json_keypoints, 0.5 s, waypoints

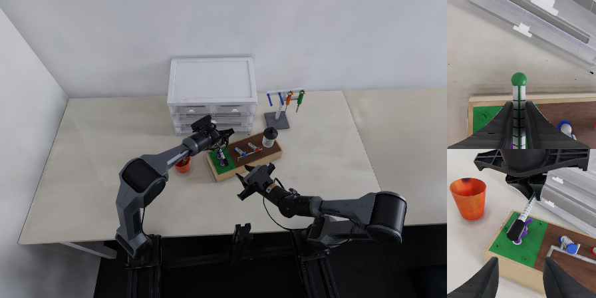R 218 -67 161, 71 55 -43, 65 -76 10, 37. L 371 26 124, 45 -10 -89, 34 -90 27, 10. Camera -159 30 990, 50 -3 -87, -5 -100 1
{"right": {"points": [132.2, -133.9, 212.4, 199.2, -46.0, 157.8, 236.0, -88.9, 163.4]}, "left": {"points": [317.0, 37.9, 231.0, 375.7, 12.8, 128.3, 365.7, 39.4, 120.3]}}

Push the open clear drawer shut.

{"right": {"points": [132.3, -133.9, 212.5, 199.1, -45.9, 157.7, 236.1, -89.0, 163.4]}, "left": {"points": [318.6, 39.4, 217.3, 376.2, 17.6, 113.7, 368.3, 38.3, 107.5]}}
